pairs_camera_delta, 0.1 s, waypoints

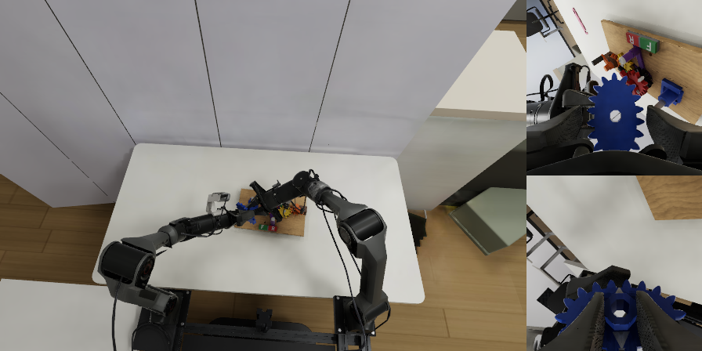R -44 117 1017, -78 42 46, 57 78 26, 22. L -63 130 1006, 80 -14 58, -57 10 81, 71. Camera 1091, 1 -49 -87

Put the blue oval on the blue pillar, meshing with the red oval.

R: position x=+0 y=+1 z=-2 rotation rx=-1.2 ry=-0.1 rz=-0.1 grip=-22 | L: position x=-17 y=+2 z=-14 rotation rx=+0.2 ry=-0.2 rz=+0.1 grip=+1
